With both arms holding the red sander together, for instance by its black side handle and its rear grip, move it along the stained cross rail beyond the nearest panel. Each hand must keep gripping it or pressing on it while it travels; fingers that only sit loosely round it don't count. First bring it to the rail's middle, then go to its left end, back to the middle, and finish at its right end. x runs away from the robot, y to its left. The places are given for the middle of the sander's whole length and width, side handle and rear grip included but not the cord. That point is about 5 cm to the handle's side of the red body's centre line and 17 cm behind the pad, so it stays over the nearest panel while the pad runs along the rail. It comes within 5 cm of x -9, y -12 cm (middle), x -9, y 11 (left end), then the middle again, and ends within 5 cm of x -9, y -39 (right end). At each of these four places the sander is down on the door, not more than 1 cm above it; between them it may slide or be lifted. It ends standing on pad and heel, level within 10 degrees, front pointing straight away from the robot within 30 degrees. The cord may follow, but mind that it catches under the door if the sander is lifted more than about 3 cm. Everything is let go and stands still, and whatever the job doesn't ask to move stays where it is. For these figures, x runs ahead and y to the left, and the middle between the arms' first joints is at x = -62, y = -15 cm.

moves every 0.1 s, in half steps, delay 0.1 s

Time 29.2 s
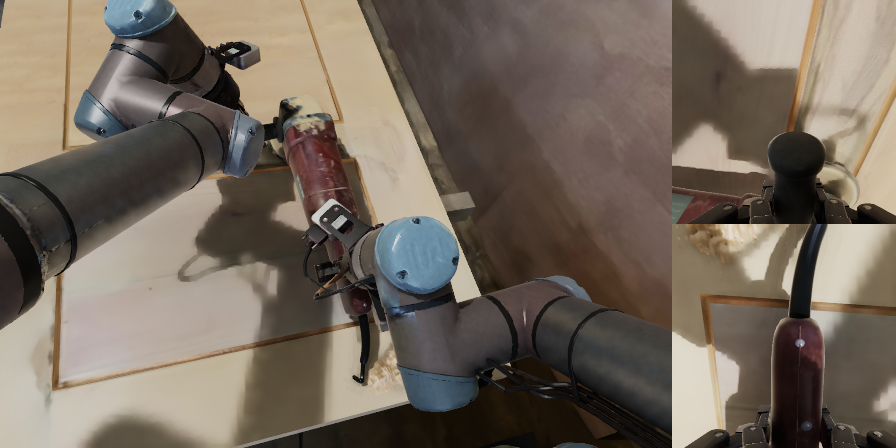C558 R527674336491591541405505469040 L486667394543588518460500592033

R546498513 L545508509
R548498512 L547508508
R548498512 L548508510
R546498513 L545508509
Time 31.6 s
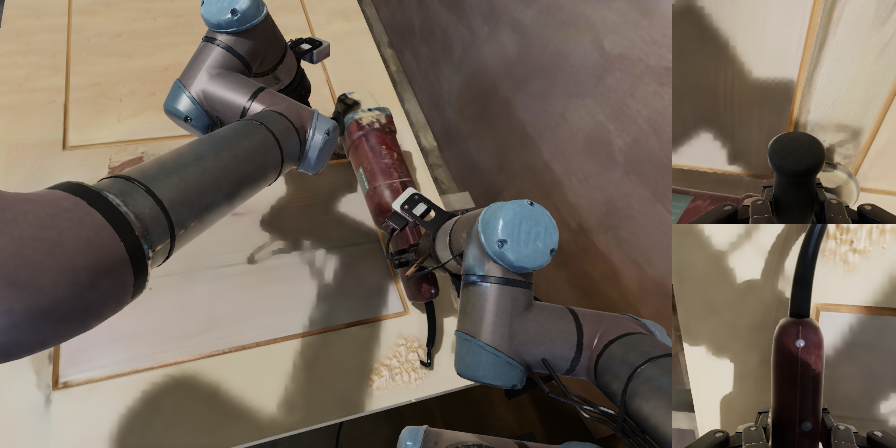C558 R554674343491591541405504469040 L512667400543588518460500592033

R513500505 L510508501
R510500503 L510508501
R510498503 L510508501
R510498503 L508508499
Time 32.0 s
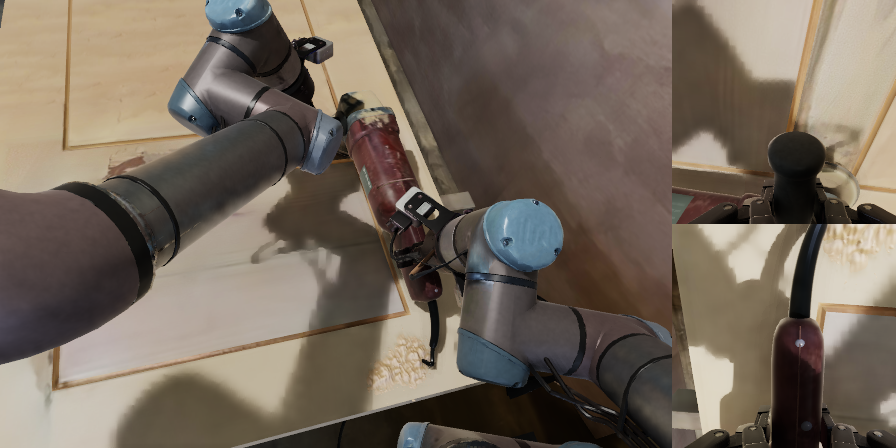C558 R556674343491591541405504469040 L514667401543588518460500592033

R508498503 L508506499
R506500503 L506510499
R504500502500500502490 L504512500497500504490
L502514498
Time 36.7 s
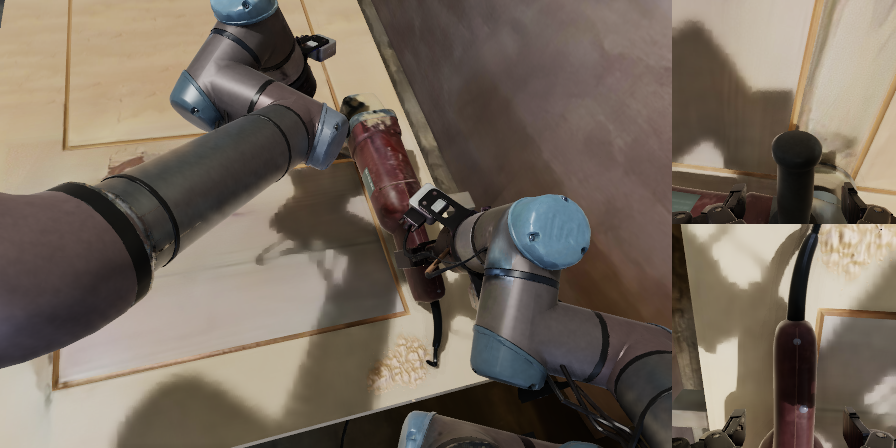C558 R558669341488591540405501469078 L513665400540590517460500592078

R506456481500500500509 L481460494500500500510
R504464485 L485466494
R504462485 L485466494
R504462483 L485466494
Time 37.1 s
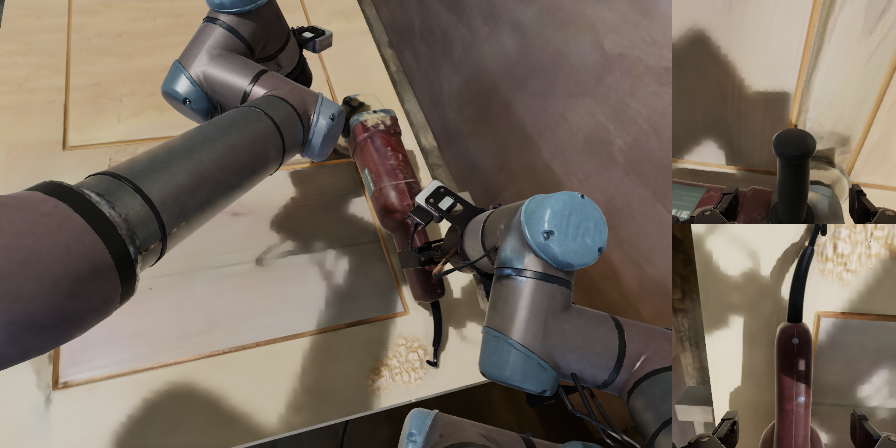C558 R558664339488591540405501469087 L511661399540590517460500592088

R506458483 L485464494
R504468485 L487470495
R503476490 L492478497
R502486496 L494486497
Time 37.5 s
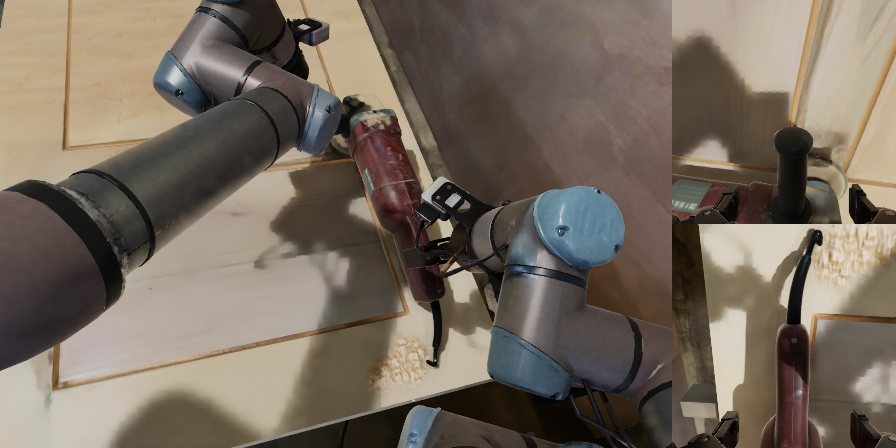C558 R559659337488591540405501469087 L509657398540590517460500592088

R502492498 L496490498
L498494498
L498496500
hold
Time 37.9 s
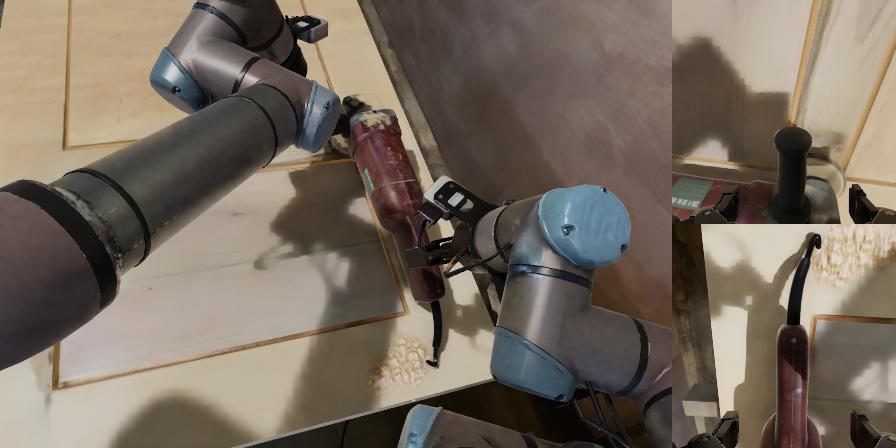C558 R559658336488591540405501469087 L509656398540590517460500592088

hold
hold
hold
hold
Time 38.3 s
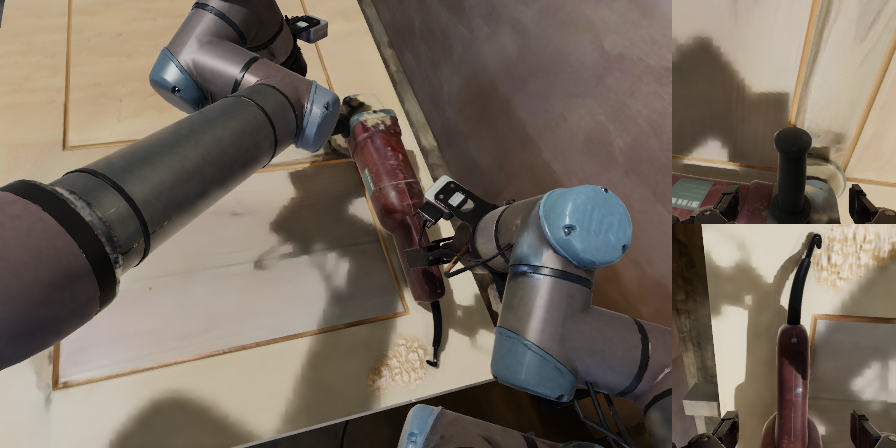C558 R559658336488591540405501469087 L509656398540590517460500592088

hold
L502496500
hold
hold
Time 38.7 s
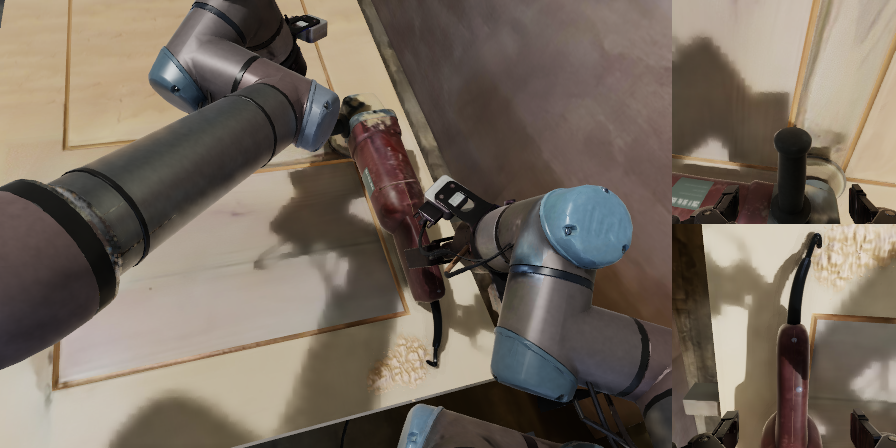C558 R559658336488591540405501469087 L509656398540590517460500592088

hold
hold
hold
hold
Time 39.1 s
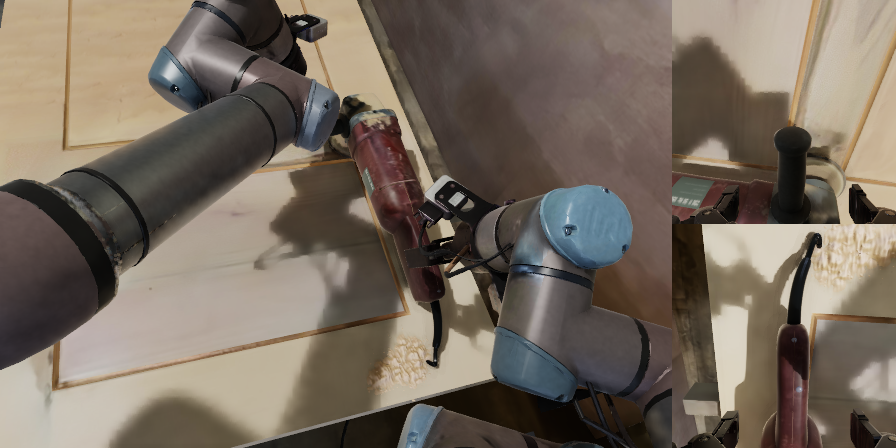C558 R559658336488591540405501469087 L509656398540590517460500592088

done
